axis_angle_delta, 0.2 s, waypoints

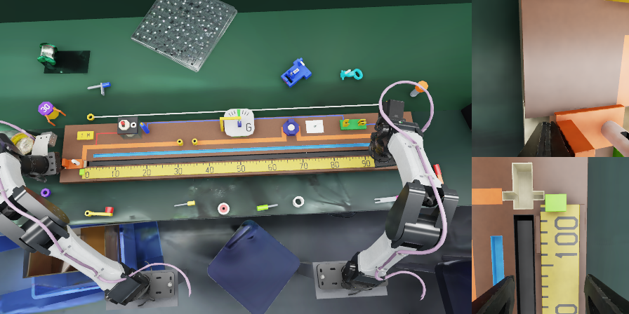R 348 -445 74, 0 -34 -94, -100 1 -1, 48. L 378 563 38, 24 -26 -93, 0 -96 27, 0. Camera 81 24 1084, 27 -1 -96, -5 -100 0

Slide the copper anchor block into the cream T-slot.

right position: 0.0 0.0 0.0; gripper: 4.8
left position: 0.0 -1.0 0.5; rotation: 0.74 -0.66 0.10 0.8
